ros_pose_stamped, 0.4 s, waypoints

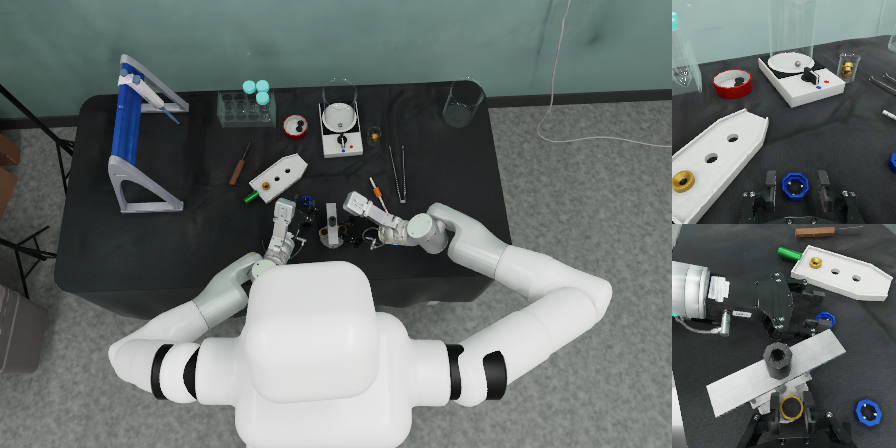R 368 -37 67, 28 72 -64, 93 -36 0, 22. L 451 70 36, 89 -31 -32, -32 -95 0, 40. Camera -42 -16 1229, 34 0 -94, 0 -100 0
right_pose: {position: {x: 0.3684, y: -0.0368, z: 0.0675}, orientation: {x: -0.747, y: -0.511, z: -0.351, w: 0.239}}
right_gripper: {position: 0.0216}
left_pose: {position: {x: 0.4508, y: 0.0696, z: 0.0361}, orientation: {x: 0.803, y: -0.133, z: 0.573, w: 0.098}}
left_gripper: {position: 0.0396}

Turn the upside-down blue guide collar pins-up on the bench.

right_pose: {position: {x: 0.3693, y: -0.0322, z: 0.0646}, orientation: {x: -0.747, y: -0.511, z: -0.351, w: 0.240}}
right_gripper: {position: 0.0151}
left_pose: {position: {x: 0.4551, y: 0.0676, z: 0.0315}, orientation: {x: 0.803, y: -0.133, z: 0.573, w: 0.098}}
left_gripper: {position: 0.0405}
